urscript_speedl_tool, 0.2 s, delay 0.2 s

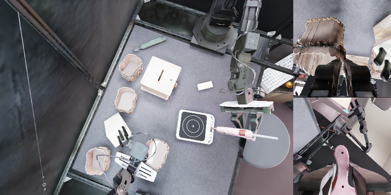R 335 610 4, 21 34 -92, 61 -78 -15, 22. L -5 736 -52, 37 80 48, -90 16 41, 2. Camera 914, 0 98 21, 100 0 0

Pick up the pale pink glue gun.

speedl(in_tool([0.000, 0.000, 0.000, 0.00, 0.00, 0.00]), a=5) # right
rq_move(255) # right
speedl(in_tool([0.131, 0.046, -0.031, -0.27, 0.00, 0.20]), a=5) # left
rq_move(255) # left
